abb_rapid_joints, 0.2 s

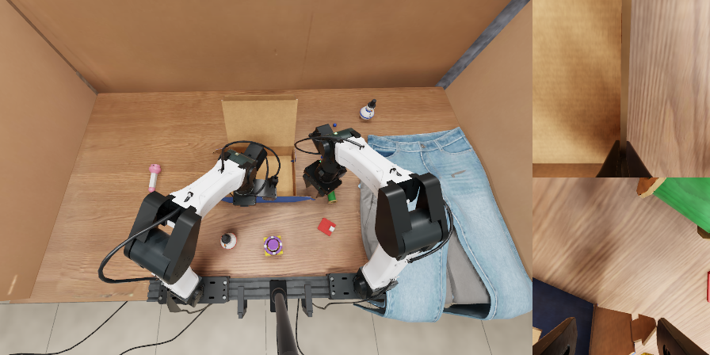R joints 17 110 75 -63 -13 69, 290 -126 71, -18 18 -97, -80 -60 4, 44. L joints -29 106 67 -53 1 62, 275 92 61, -2 0 -100, -100 2 2, 2. Camera 43 25 826, 36 0 -93, -3 -100 -1
T_ROB_R: MoveAbsJ [17.1,109.5,74.7,-62.6,-13.1,68.7], vmax, fine, tool0;
T_ROB_R: g_MoveTo 43.6;
T_ROB_L: MoveAbsJ [-28.7,105.8,67.4,-52.7,0.7,61.8], vmax, fine, tool0;
T_ROB_L: g_MoveTo 2.5;

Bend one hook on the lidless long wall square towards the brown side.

T_ROB_R: MoveAbsJ [16.9,106.4,76.4,-64.4,-13.6,70.8], vmax, fine, tool0;
T_ROB_R: g_MoveTo 44.2;
T_ROB_L: g_MoveTo 0.0;
